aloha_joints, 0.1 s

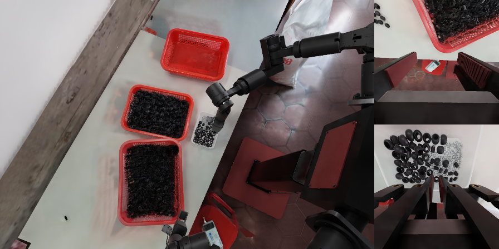R joints -34 90 60 -69 38 105 53, 411 -23 46, 0 0 -100, 11 -99 0, 11. L joints 49 71 -96 -112 -47 141 -50, 389 464 184, 4 -1 -100, 4 -100 2, 86. Camera 424 292 1245, 10 -22 -97, -91 -42 0
[0.863, 1.240, -1.677, -1.962, -0.820, 2.464, -0.880, 1.00, -0.591, 1.568, 1.056, -1.212, 0.655, 1.824, 0.917, 0.13]

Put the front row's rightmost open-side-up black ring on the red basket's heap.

[0.871, 1.240, -1.680, -1.968, -0.820, 2.464, -0.878, 1.00, -0.593, 1.569, 1.054, -1.210, 0.654, 1.820, 0.915, 0.14]
